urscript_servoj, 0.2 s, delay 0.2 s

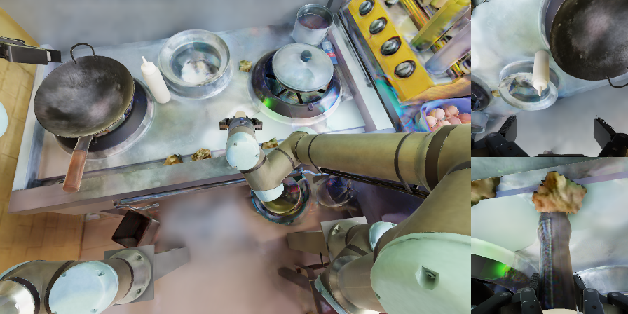R joints 124 -74 131 -184 -118 32, 455 -56 122, 70 -9 -71, 12 99 0, 41. L joints 83 -109 111 -133 -104 16, 498 380 427, 60 -30 -74, 45 89 0, 88. Camera 74 12 774, 35 -5 -94, -13 -99 0
servoj([2.1583, -1.2916, 2.2812, -3.2142, -2.0566, 0.5586]) # right
rq_move(136) # right
servoj([1.4511, -1.9111, 1.9425, -2.3133, -1.8139, 0.2789]) # left
rq_move(0) # left

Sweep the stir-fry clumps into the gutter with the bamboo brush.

servoj([2.1708, -1.3288, 2.3339, -3.2253, -2.0639, 0.5699]) # right
rq_move(252) # right
